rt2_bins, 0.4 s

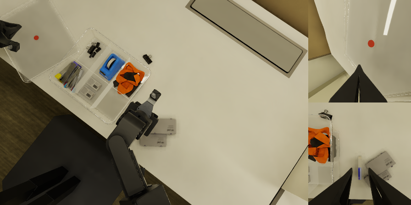R 460 -178 84, 35 0 -94, 3 -100 1, 38. L 431 412 53, 70 1 -71, -71 0 -70, 0. Camera 432 -232 832, 10 7 -99, 60 -80 0

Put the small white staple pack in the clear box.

0 129 127 127 125 127 128 158 128 128 128 128 128 128 255
